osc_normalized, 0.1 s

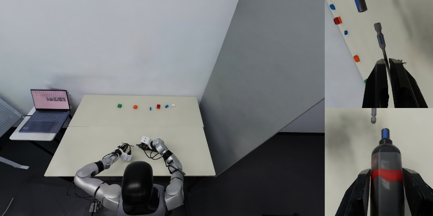R 347 39 61, 18 69 -71, 96 -27 -2, 34. L 356 159 62, 76 -37 -54, -41 39 -83, 4. Camera -77 -62 1004, 65 -4 -76, -2 -100 3

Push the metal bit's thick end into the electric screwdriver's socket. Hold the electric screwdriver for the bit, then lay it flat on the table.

[-0.002, 0.001, -0.003, 0.000, 0.000, 0.000, 0.99, -0.001, 0.000, 0.002, 0.001, 0.002, 0.006, 1.00]
